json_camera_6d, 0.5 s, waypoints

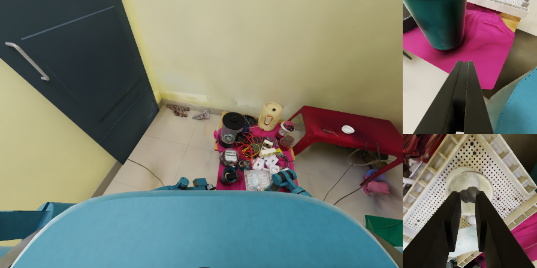R 463 389 937, 1 60 80, -77 51 -38, 14. L 89 386 958, 75 18 64, 30 77 -57, 0. Base. Camera 1095, 0 -60 -80
{"right": {"position": [0.463, 0.389, 0.937], "rotation": [0.638, 0.613, -0.465, -0.770, 0.513, -0.379], "gripper": 0.014}, "left": {"position": [0.089, 0.386, 0.958], "rotation": [0.593, -0.617, -0.517, 0.301, 0.766, -0.568], "gripper": 0.000}, "base": [0.000, 0.000, 0.000]}

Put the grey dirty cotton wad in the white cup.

{"right": {"position": [0.463, 0.402, 0.955], "rotation": [0.646, 0.620, -0.445, -0.764, 0.527, -0.373], "gripper": 0.013}, "left": {"position": [0.089, 0.386, 0.958], "rotation": [0.602, -0.610, -0.515, 0.296, 0.770, -0.566], "gripper": 0.000}, "base": [0.000, 0.000, 0.000]}
